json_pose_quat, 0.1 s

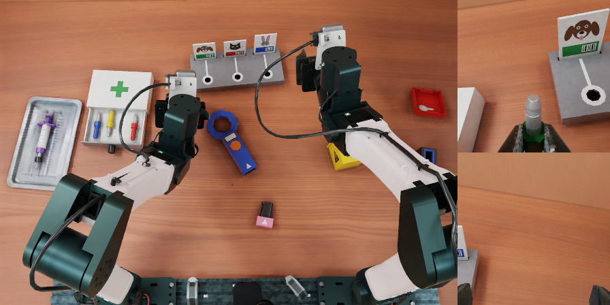R 488 -165 168, 90 -2 -44, 4 -99 13, 71. L 429 142 108, 89 8 -44, 2 -99 -15, 14. Camera 22 29 897, 32 1 -95, -1 -100 -1
{"right": {"position": [0.488, -0.165, 0.168], "rotation": [0.045, 0.846, 0.055, 0.529], "gripper": 0.071}, "left": {"position": [0.429, 0.142, 0.108], "rotation": [0.067, -0.848, 0.033, -0.524], "gripper": 0.014}}

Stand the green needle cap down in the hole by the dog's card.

{"right": {"position": [0.488, -0.164, 0.169], "rotation": [0.046, 0.845, 0.054, 0.529], "gripper": 0.072}, "left": {"position": [0.433, 0.128, 0.093], "rotation": [0.053, -0.803, -0.013, -0.594], "gripper": 0.009}}
